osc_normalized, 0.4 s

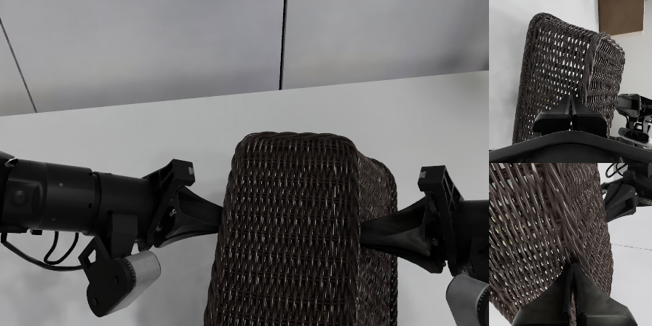R 268 -161 174, 46 75 -47, 27 39 88, 0. L 327 -18 152, 7 -86 -51, -12 -51 85, 0. Camera 5 11 613, 64 -12 -76, -18 -98 0

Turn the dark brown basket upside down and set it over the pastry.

[-0.011, -0.003, -0.009, -0.062, -0.084, 0.049, 1.00, -0.006, -0.001, -0.012, 0.002, -0.112, -0.067, 1.00]
